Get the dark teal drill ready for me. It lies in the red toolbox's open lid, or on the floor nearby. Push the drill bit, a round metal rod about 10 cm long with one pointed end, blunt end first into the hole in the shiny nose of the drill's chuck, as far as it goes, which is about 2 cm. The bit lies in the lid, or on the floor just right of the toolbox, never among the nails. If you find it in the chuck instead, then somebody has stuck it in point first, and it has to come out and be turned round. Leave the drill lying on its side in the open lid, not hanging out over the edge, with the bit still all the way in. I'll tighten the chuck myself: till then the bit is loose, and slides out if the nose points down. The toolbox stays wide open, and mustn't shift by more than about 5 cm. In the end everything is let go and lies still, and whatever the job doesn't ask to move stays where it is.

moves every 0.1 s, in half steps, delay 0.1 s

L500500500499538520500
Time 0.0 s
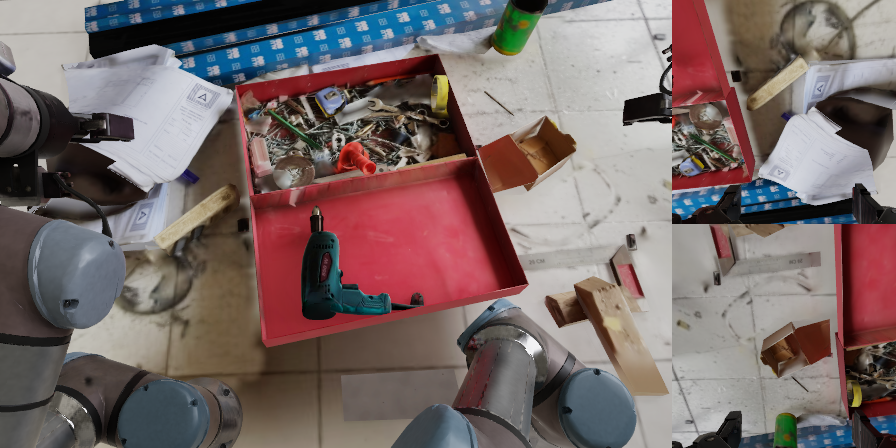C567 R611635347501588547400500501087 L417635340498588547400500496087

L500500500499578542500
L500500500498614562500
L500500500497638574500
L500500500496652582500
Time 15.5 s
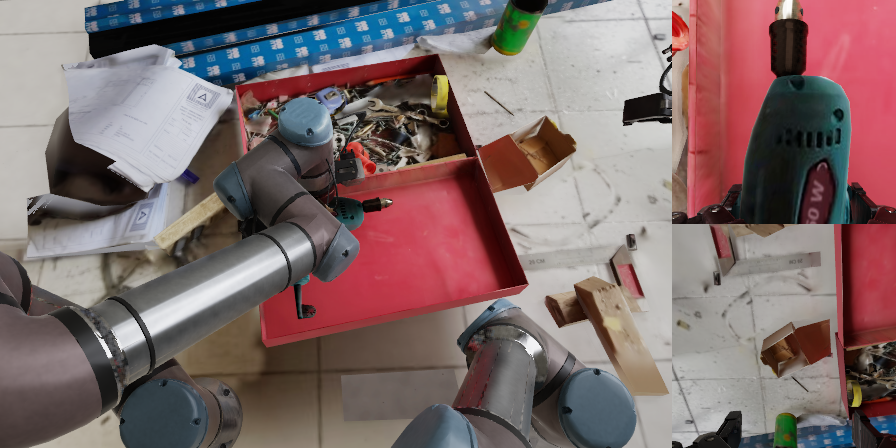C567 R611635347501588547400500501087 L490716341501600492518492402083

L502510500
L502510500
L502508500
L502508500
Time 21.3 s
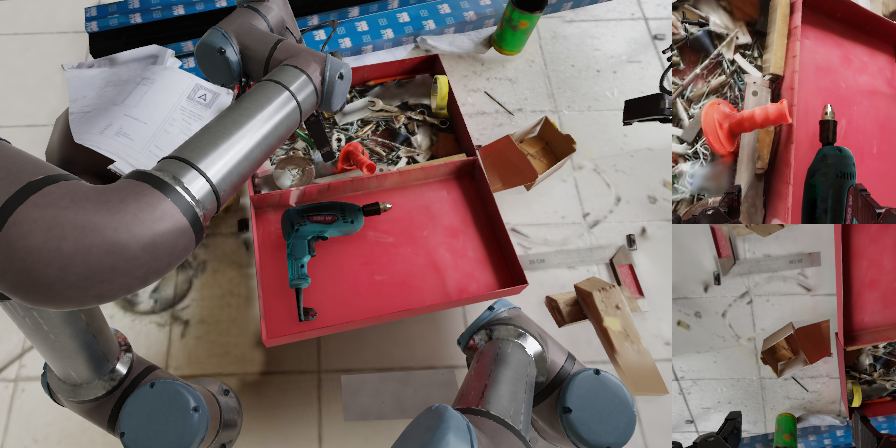C567 R611635347501588547400500501087 L495697370532585459523451416087

L499502510
L500502504
hold
hold
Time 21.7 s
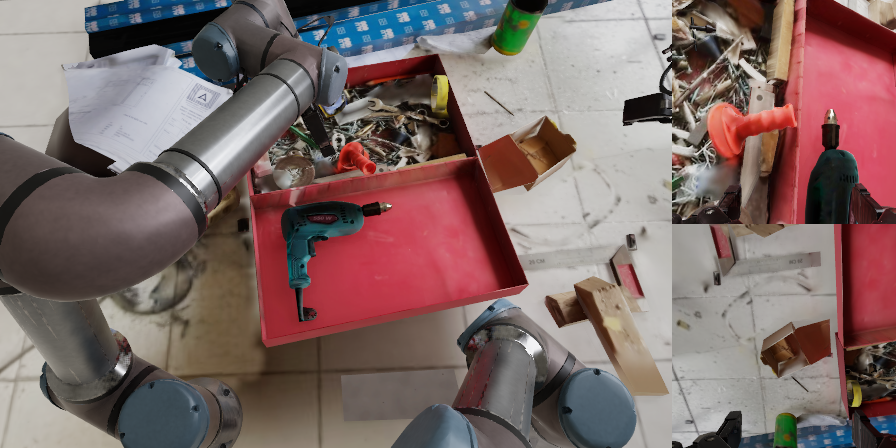C567 R611635347501588547400500501087 L495697372535584459523450416087

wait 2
R500500500501534518500
R500500500502568536500
R500500500500600554500
R500500500502622566500
R500500500501632572500
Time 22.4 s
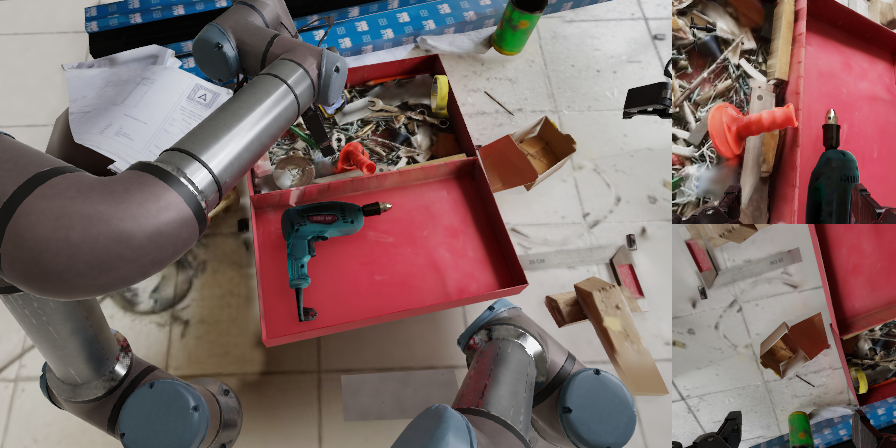C567 R611635347501588548403488523087 L495697372535584459523450416087

R500500500501638574500
R500502500501640576500
R500502500501642576500
R500500500501642576500
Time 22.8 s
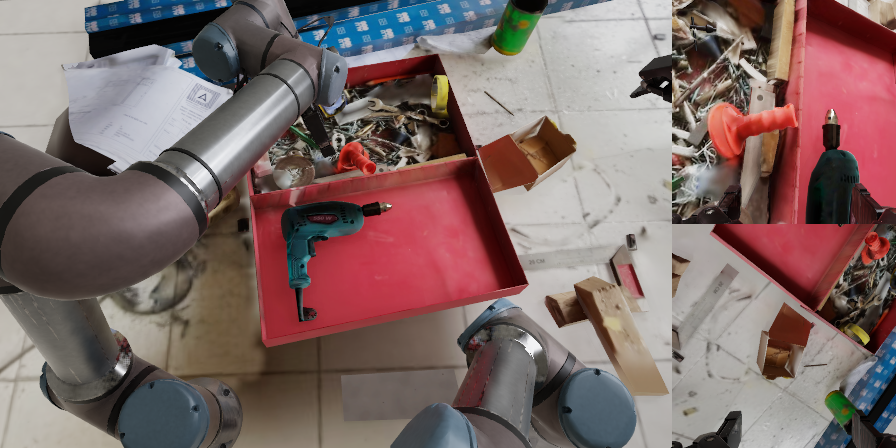C567 R611635347501588547438463570087 L495697372535584459523450416087

R500500500501642576500
R500500500500608558500
R500500500501574540500
R500500500501542522500
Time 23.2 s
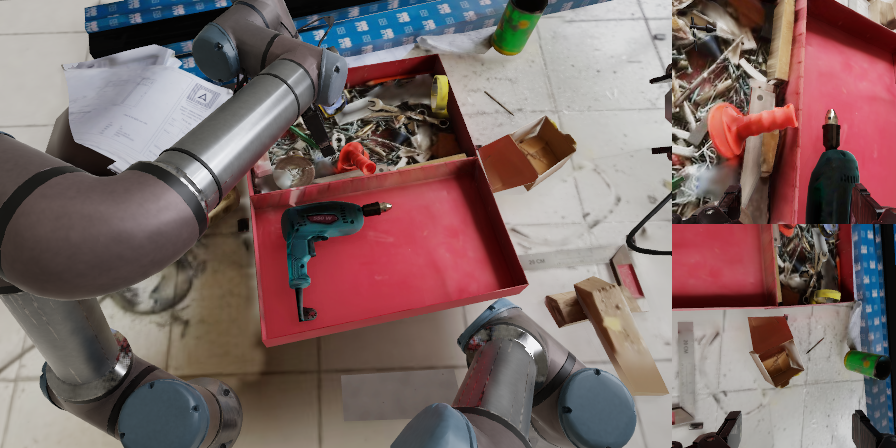C567 R611635347501588547497453588087 L495697372535584459523450416087

R500500500501520512500
R500500500500510506500
R502502504500506504500
R509506517498506506500
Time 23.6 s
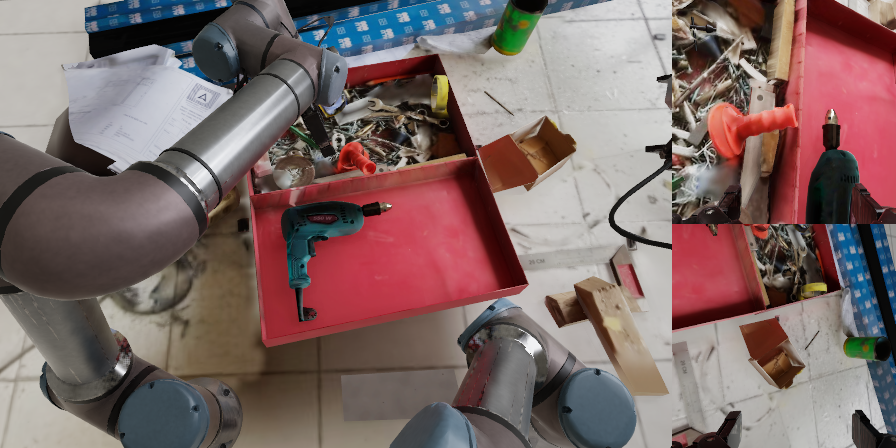C567 R611635347501588547512453587087 L495697372535584459523450416087

R519510539493510510500
R531518568487516515500
R541530599483524519500
R547548631476530522500
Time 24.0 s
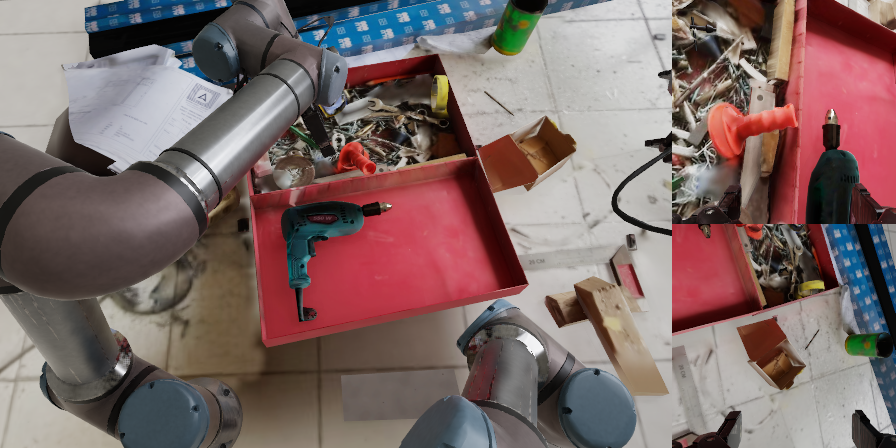C567 R613636351499589545517456588087 L495697372535584459523450416087

R547572662472536524500
R541600691466542524500
R528632714464546524500
R517612671471536516500
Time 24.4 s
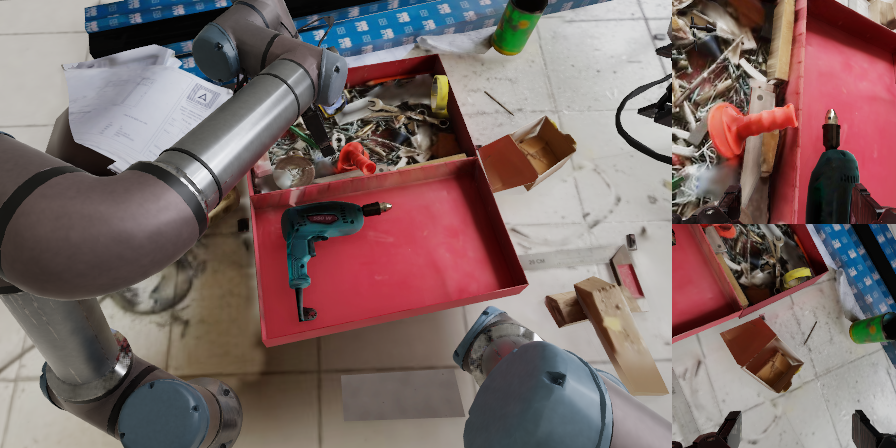C567 R619643369496594535533468589087 L495697372535584459523450416087

R500638682469538514500
R483666689469540510500
R482638651476532506500
R465668662474534504500
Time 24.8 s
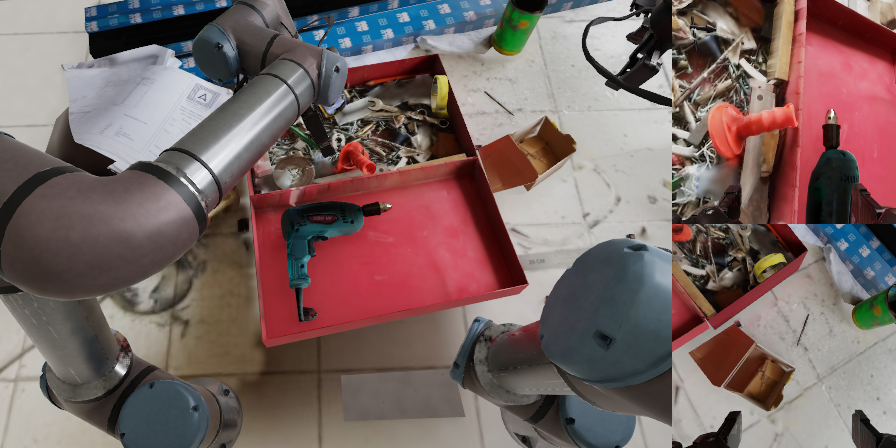C567 R620660391494597523549483585087 L495697372535584459523450416087

R447694665472536502500
R453660629478530501500
R437684634476532498500
R425698627476532496500
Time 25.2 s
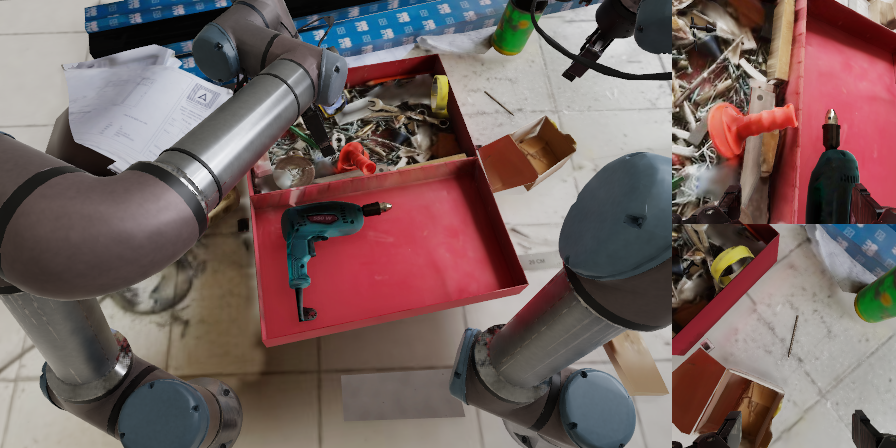C567 R615680409495599513561492579087 L495697372535584459523450416087

R416712621476532494500
R432670592482524495500
R433660578484522495500
R440636560488518495500
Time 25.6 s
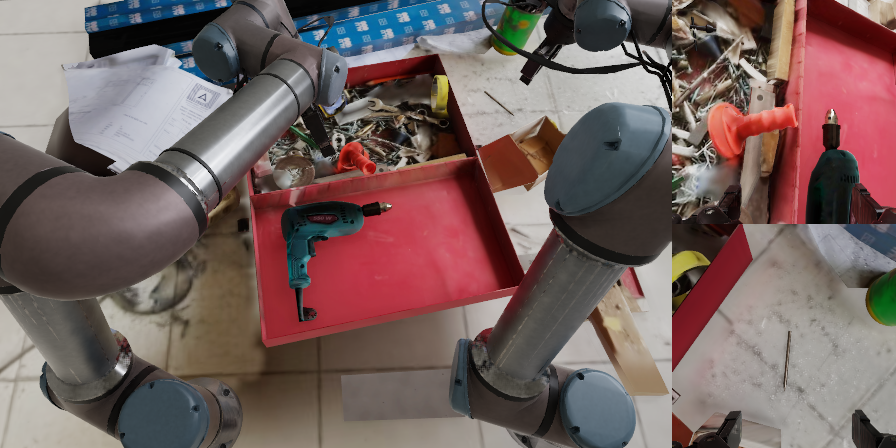C567 R607702423498600504570498571087 L495697372535584459523450416087

R451610545490516495500
R464576530494510498500
R479548519496506498500
R487526511
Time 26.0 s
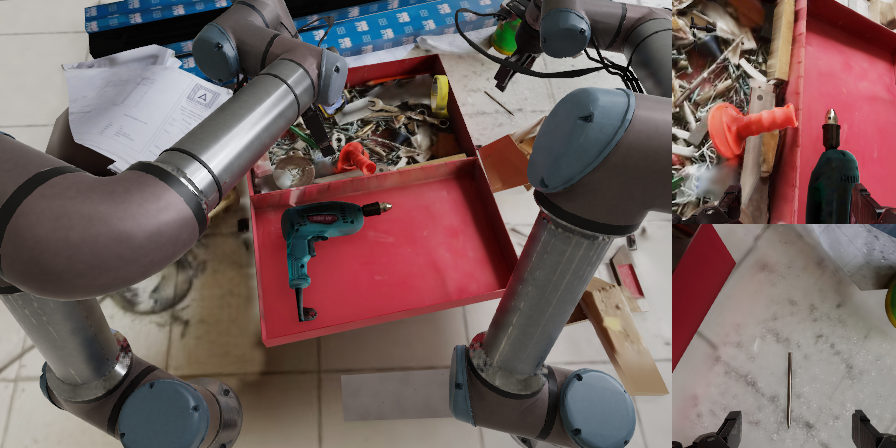C567 R601715429499600500575500566087 L495697372535584459523450416087

R494512506
R498506504
hold
hold
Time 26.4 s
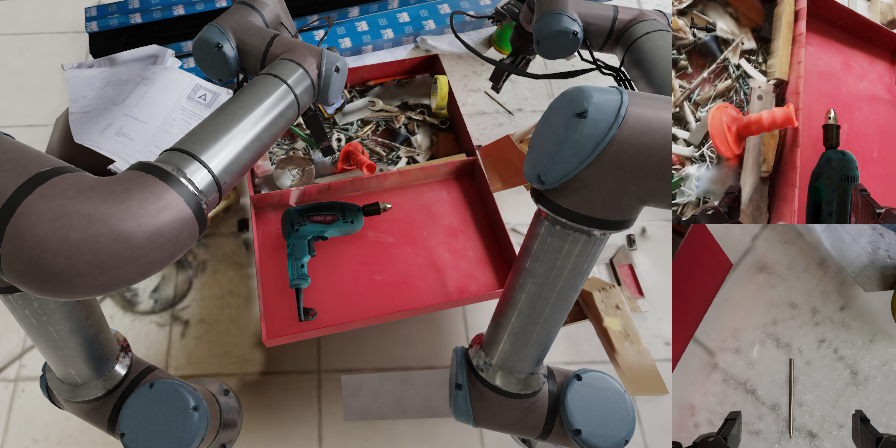C567 R600718430500600500575500566087 L495697372535584459523450416087

hold
R500512498500500500460
R502524496500500500460
R503534492500500500460
R503536490
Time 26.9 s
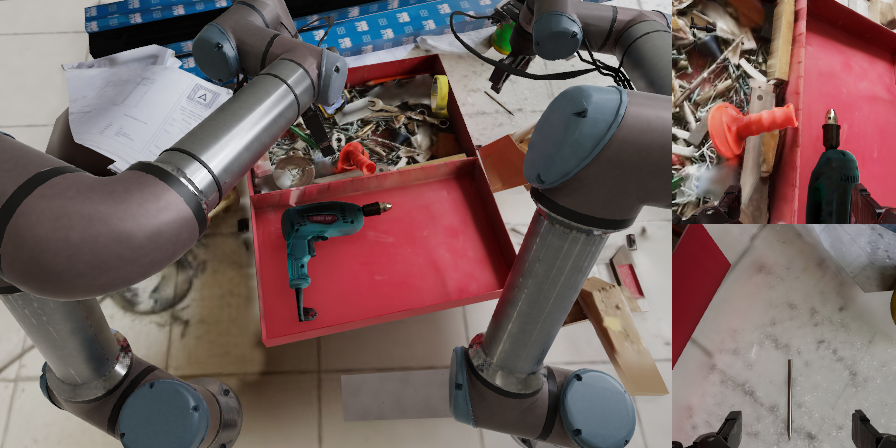C567 R600719430500600500576500566079 L495697372535584459523450416087

R503538490500500500460
R503538490500500500460
R503536492500500500465
R502536494500500500466
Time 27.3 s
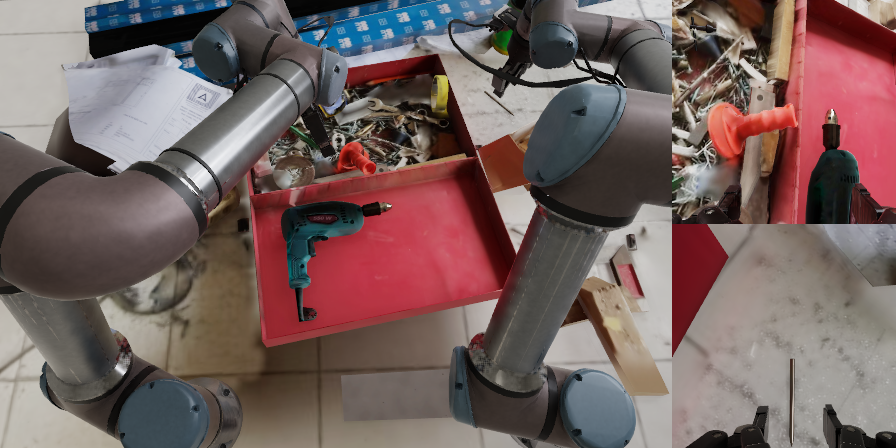C567 R600724429500600500576500566039 L495697372535584459523450416087

R502534494500500500481
R502530496
R502526496
R502524496
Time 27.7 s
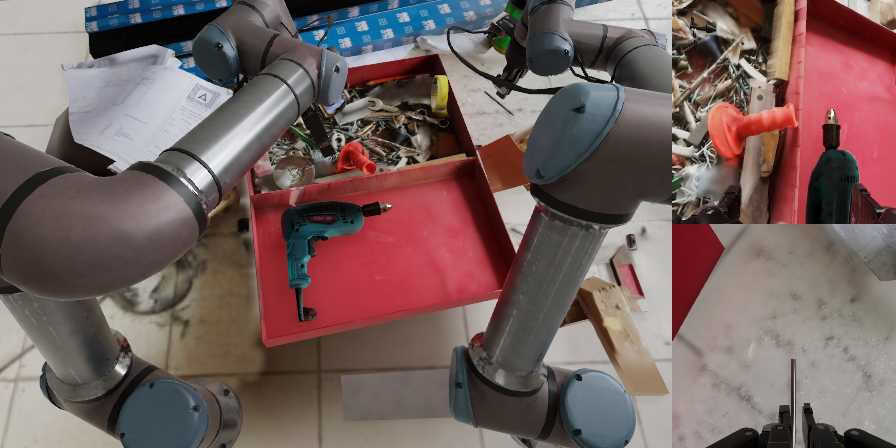C567 R600727429500600500576500566012 L495697372535584459523450416087

R500522496
R500522496
R500520498
R500518498
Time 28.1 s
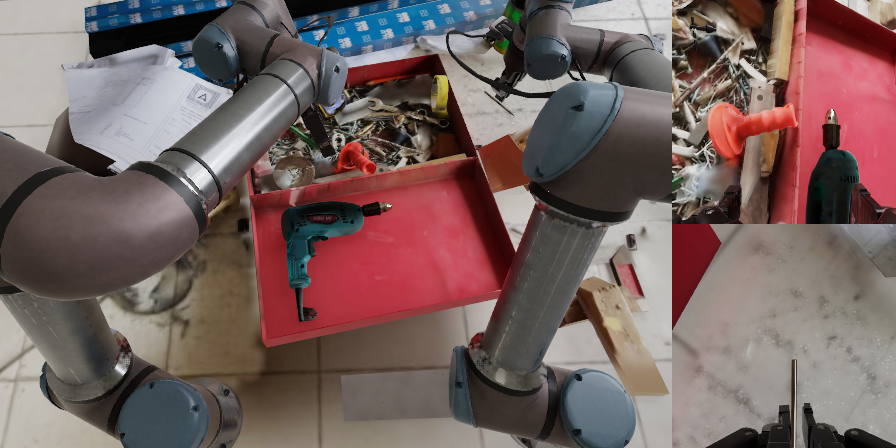C567 R600730429500600500576500566013 L495697372535584459523450416087

R500516498
R500514498
R500514496
R500514496
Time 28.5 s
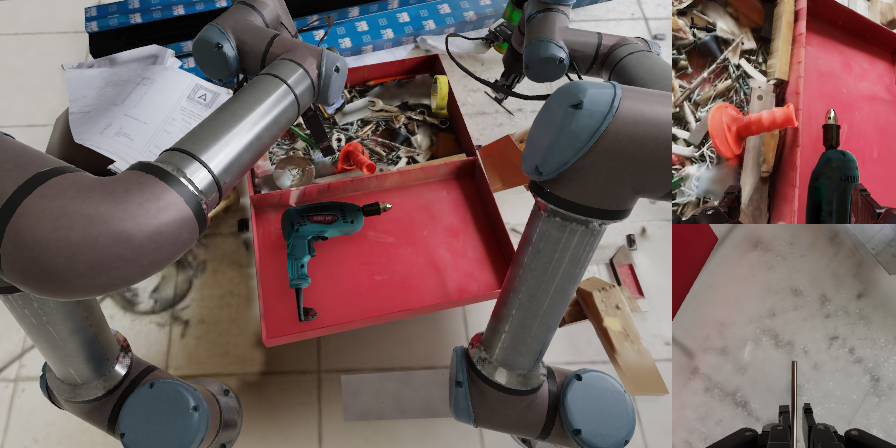C567 R600732429500600500576500566013 L495697372535584459523450416087

R500512496
R500510496
R500510498
R500510498
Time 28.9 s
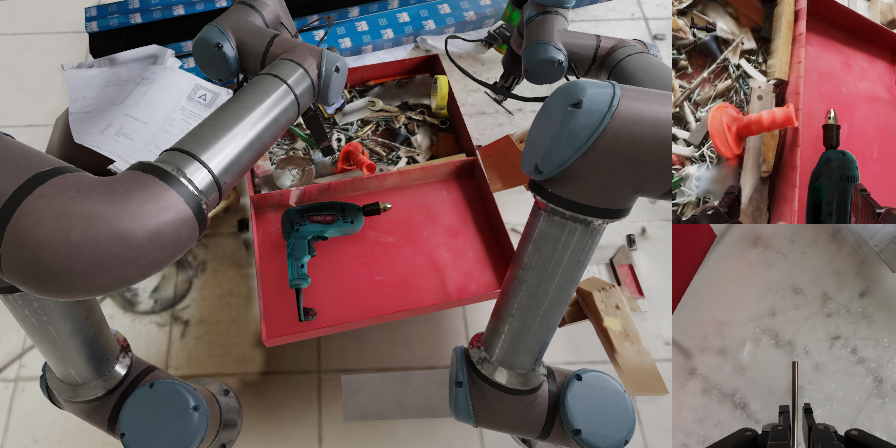C567 R600733429500600500576500566013 L495697372535584459523450416087

R500510498
R500508498
R500508498
R500508498
